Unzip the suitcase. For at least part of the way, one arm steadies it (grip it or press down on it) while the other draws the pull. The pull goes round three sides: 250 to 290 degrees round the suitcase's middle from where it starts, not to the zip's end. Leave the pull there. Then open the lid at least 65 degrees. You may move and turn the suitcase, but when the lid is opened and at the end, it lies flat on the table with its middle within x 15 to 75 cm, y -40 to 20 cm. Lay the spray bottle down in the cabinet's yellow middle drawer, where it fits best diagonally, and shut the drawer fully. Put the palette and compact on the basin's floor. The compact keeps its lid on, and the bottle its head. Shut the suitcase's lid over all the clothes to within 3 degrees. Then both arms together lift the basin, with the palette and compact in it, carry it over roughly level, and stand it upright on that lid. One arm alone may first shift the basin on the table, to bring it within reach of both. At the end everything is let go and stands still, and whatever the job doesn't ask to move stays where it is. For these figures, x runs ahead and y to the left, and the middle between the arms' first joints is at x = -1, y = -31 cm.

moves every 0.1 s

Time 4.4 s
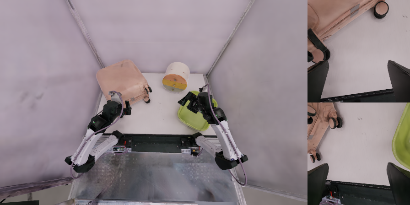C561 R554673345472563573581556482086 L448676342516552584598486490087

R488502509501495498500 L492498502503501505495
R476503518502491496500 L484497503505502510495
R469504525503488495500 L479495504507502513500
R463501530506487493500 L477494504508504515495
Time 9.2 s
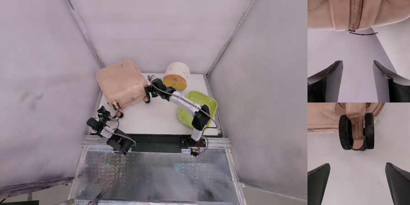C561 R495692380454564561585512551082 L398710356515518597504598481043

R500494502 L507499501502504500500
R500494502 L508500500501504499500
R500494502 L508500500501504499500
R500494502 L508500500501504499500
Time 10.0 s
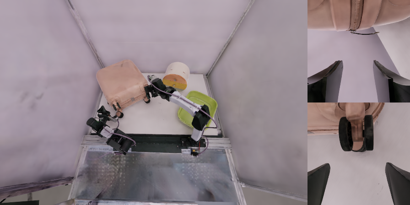C561 R495691380454563562585512551082 L398709356515518597503598481043

R500496500 L508500500501503498500
R500497500 L508500500501503498500
R500497500 L508500500501503498500
R500498500 L508501500501503498500
R500498500 L508501500501503498500
R500498500 L507501500501503498500
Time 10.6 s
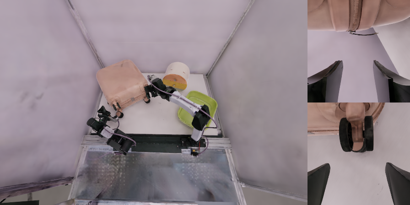C561 R495691380454563562585512551082 L399710356515518597503598481043

R500498500 L506499501501503498500
R500498499 L506499501501503498500
R500498499 L506499501501503498500
R500498499 L506499501501503498500
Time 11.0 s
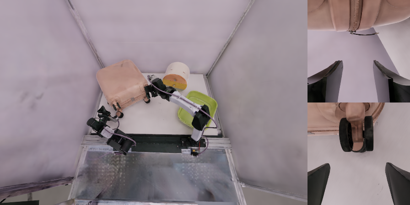C561 R495691380454563563585512550082 L399710356515518597503598482043

R500498499 L506500501500503498500
R500498499 L507500501500503498500
R500498499 L506500501500503498500
R500498500 L506500500500503498500
R501498500 L505500500500503498500
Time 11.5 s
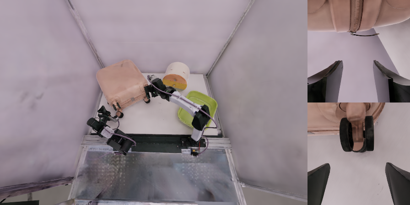C561 R495691380454563562585512551082 L399710356516518597503598482043

R501498500 L505500500500503498500
R501498500 L505500500501503498500
R501498500 L505499500501503499500
L505499500501503499500
L505499500501503499500
L505499500501503499500
R496502507500500501495 L511498511501503502487
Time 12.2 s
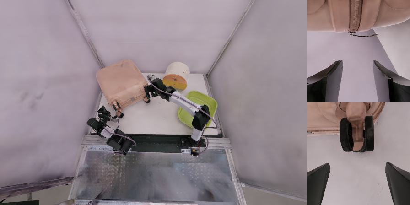C561 R495691380454563563585512551082 L399710356517518597503598482041

R492506513500500500495 L516498519502503504487
R489508517 L517498524502503505491
R489514515 L506498517501499504500
R490525515497500498500 L496495512502495503500
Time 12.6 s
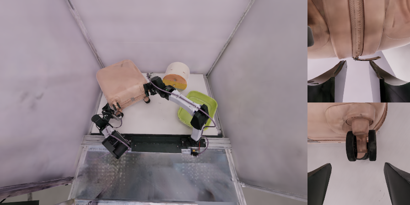C561 R492687383452560564585513551078 L406710362523518596498598482031

R492529513496500497500 L495495509501495502500
R491526515497500498500 L498494509502496502500
R491522514497500498500 L499497508501497501500
R493520512497500498500 L501498507
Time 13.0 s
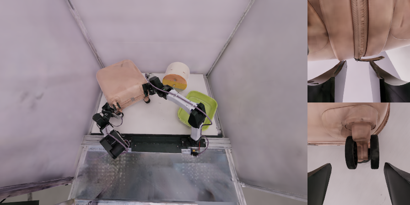C561 R489690386453561564585513551078 L405710365518518597497598483031

R494519512497499498500 L504498505
R495521511497499498500 L505498503
R496523511497500498500 L506499502
R497523510496500498500 L507499502501503500500
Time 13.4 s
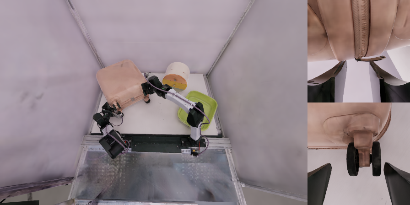C561 R487691388452560564585512551078 L404709365516518597497598482031

R498522508496500498500 L507499502501503500500
R499519507497500498460 L507499501501503500500
R501518506497500498460 L507499501501503499500
R500518506496500498460 L507499501501503499469
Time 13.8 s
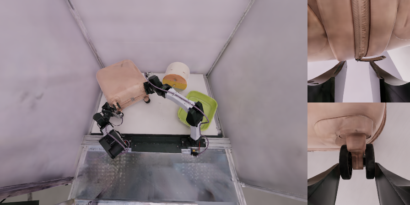C561 R489692389454561565586511550048 L404709365516518597497598483025

R496517503496499499460 L507499501501503499469
R496517503497499499460 L507500501500503499481
R496517503497499499460 L507498501501503500488
R496517503497499499490 L507498501501504500488
R496517503496499499490 L507498501501503500488
R496517503497499499490 L507498501501504500490
R496517503497499499490 L507498501501504500490
R496516503497499500490 L507498501501504500490
R496517503497499500490 L507498501501503500490
R496517503497499499490 L507498501501504500490
R496517503497499499490 L507498501501503500490
R496517503497499499490 L507498501501503500490
R496516503497499500490 L507498501501503500490
R496517503497499500490 L507498501501503500490
R496516503497499499490 L507498501501503500490
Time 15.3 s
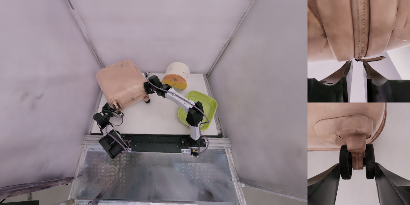C561 R489692389454561565586511550048 L404710365515518597497598482013

R496516502497499499490 L506498501501503500490
R496516502497499499490 L506498501501504500490
R496516502497499499490 L506498501501504500490
R496516502497499499490 L506498501501504500490
R496516502497499500490 L506498501501504500490
R496516503497499499490 L506498501501504500490
R496516503497499499490 L506498501501504500490
R496516502497499499490 L506498501501504500490
R496516502497499499490 L506498501501504500490
R496516502497499499490 L506498501501504500490
R495517502497499500490 L511501494496505500490
R495517502497499500490 L517503488491506499490
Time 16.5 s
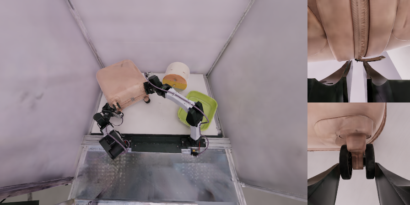C561 R489692389454561565586511550048 L405710365515519597497598481013

R495518502497499499490 L524504484488506499490
R494518502497499499490 L529506483487505498490
R495517502497499500490 L532505485486502498490
R495517502497499500490 L534505486486500499490
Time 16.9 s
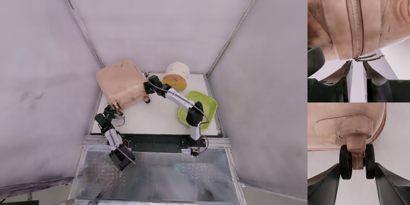C561 R489692390454561565586511550048 L410710360513528595495596472012

R495518502497499500490 L533504489488497498490
R495518501496500500490 L530503492490495497490
R493518498495500501490 L524500495494493496490
R490518495494501502490 L521499497496492496490
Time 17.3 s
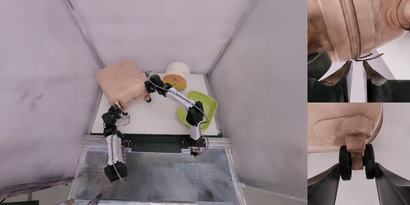C561 R491692393456560567586506551049 L417710358505534594495594466012

R487518491493500503490 L518498498499491496490
R487518491493500503490 L515498499500489496490
R486518490493500503490 L512497500502487496490
R486517489493500503490 L509496501504485496490
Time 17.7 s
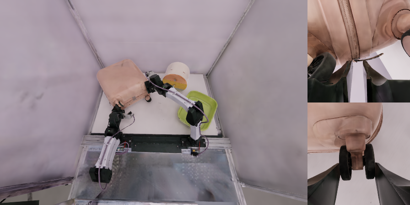C561 R492692393456560567586506551048 L423710357497535594498594465012

R486517489493500503490 L507496503505482496490
R486517489493500503490 L505495504507479496490
R486517489492500503490 L505495505508476495490
R486517488492499503490 L504495504509473495490
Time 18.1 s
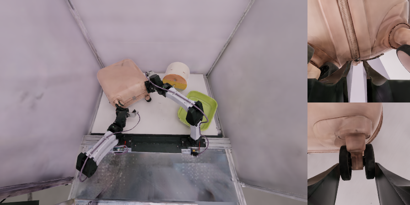C561 R491692394456559568586506550048 L429710359487533593500594467012

R487517488492499503490 L506495505510472495490
R487517487492499503490 L507495505511471495490
R487517487492499503490 L509494508514474495490
R487517487492499502490 L511494511515478496490
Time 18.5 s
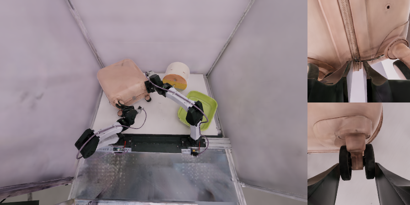C561 R491692394456559568586506550048 L437710362471528592503596472012

R487517487492499502490 L513494513516483496490
R487517487492499503490 L516496514514487497490
R487517487491499504490 L520497516511491496490
R486517487489498506490 L525497518508494495490
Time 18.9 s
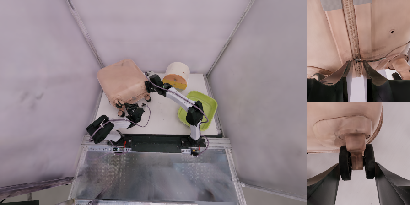C561 R491692394456559568586506550048 L443710367461518590502598481013

R485517486484498511490 L530497520505498494490
R484517485479497517490 L534498521504501494490
R482516484473496521490 L535498522504504493490
R481516483470495522490 L536498521504506493490
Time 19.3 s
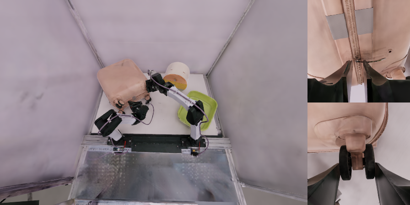C561 R491692393449561561584521549048 L451710372460516590502599483013

R481515483468493521490 L538498522504506493490
R480515482466492519490 L539498522503506494490
R480514482466491517490 L542498524505507496490
R480513482466490515490 L542499523507507497490
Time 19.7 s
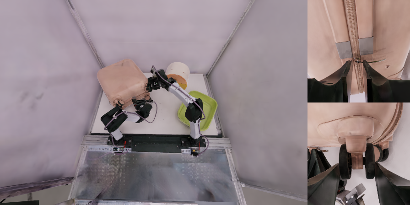C561 R490692393437564543577544547048 L459710377462514591501599486013

R481513482469490512490 L540498522509508498490
R481512482471490510490 L539498520510509499490
R481512482474491508490 L540498521510511499490
R482511482475491506490 L543498522509511499490
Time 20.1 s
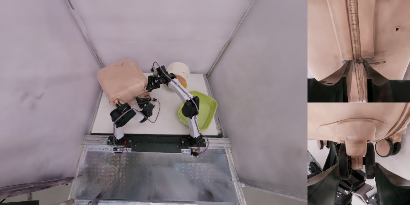C561 R490692393430566526570557543048 L467710382464505593499600494013

R482511482479492505490 L547498524507510499490
R483511482482493505490 L549499525504509499490
R484510482485495504490 L550499526502508499490
R484510482487496504490 L550500526501508499490
